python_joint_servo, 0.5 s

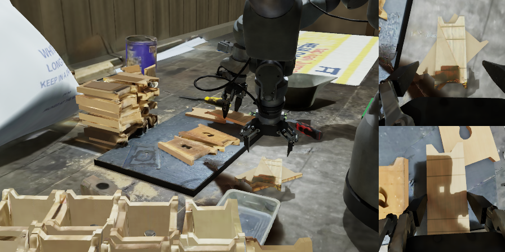R joints -28 64 -34 71 108 -32 59, 482 -147 70, 17 -3 -99, -16 -99 0, 66. L joints 21 -39 72 -102 -37 34 3, 252 104 78, 8 -33 -94, -97 -25 0, 101. Camera -52 1023 551, 47 -79 -38, -86 -51 0
right.servo_j([-0.488, 1.125, -0.596, 1.239, 1.881, -0.564, 1.032])
right.gripper.move(0.066)
left.servo_j([0.365, -0.685, 1.264, -1.786, -0.645, 0.601, 0.046])
left.gripper.move(0.101)

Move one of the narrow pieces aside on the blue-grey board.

right.servo_j([-0.479, 1.088, -0.798, 1.309, 1.818, -0.551, 0.900])
right.gripper.move(0.025)
